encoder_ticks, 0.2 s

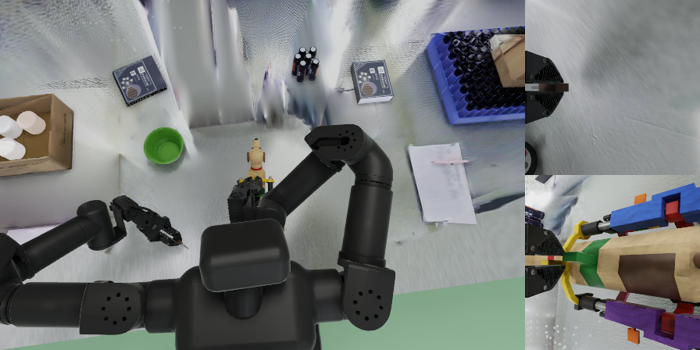R joints -103 -15 127 -137 42 43 90, 345 -15 184, 56 -17 -81, 7 99 -16, 12. L joints -95 86 -135 -121 -178 13 56, 178 259 65, -31 -40 -86, 80 -59 -1, 10. Camera 43 -41 1224, 30 -1 -96, -4 -100 -1
873,1879,3496,488,2527,2538,3077,12,970,3026,516,671,26,2195,2679,10

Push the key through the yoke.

873,1879,3496,488,2527,2538,3077,0,961,2988,534,647,87,2109,2645,0
